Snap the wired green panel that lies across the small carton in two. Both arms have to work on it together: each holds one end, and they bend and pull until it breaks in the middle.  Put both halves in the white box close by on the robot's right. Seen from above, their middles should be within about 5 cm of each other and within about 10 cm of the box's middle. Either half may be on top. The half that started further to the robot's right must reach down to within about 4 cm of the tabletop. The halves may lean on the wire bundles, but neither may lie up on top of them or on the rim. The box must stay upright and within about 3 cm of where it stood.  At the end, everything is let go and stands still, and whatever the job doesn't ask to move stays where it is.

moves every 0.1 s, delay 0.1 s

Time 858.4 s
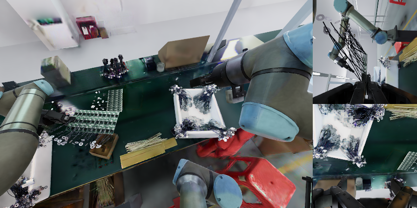C559 R543594331474582550405488470087 L406624301599493489507600499003

R432520505496503522500
R426521499494502524500
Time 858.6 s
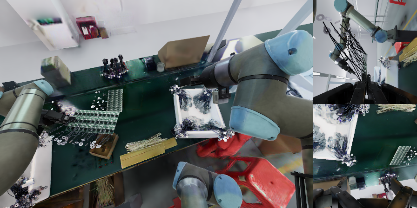C559 R531597333464579549407475472087 L406624301599493489507600499003

R422521492491501524500
R419521483489501525500
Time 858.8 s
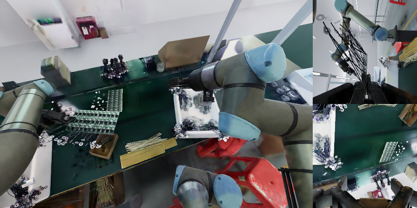C559 R517601332452575546412459475087 L406624301599493489507600499003

R419521474486500524500
R421521466484499523500
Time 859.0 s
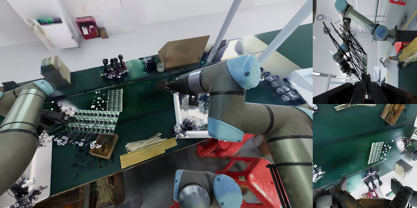C559 R503604328441570540420444479087 L406624301599493489507600499003

R426519459483498521500
R432518454482498519500
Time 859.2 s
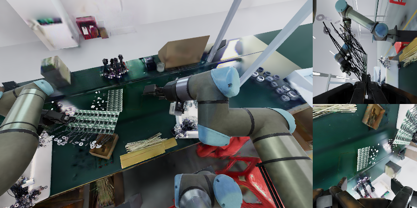C559 R489608321431565532428432484087 L406624301599493489507600499003

R440516451482497517500
R448514452482497514500
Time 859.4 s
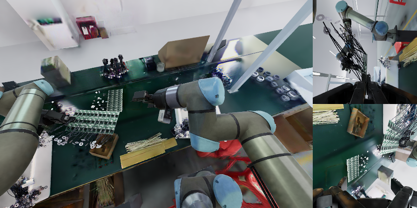C559 R477611312424560524436423492087 L406624301599493489507600499003

R458512455484497511500
R467509461486497508500
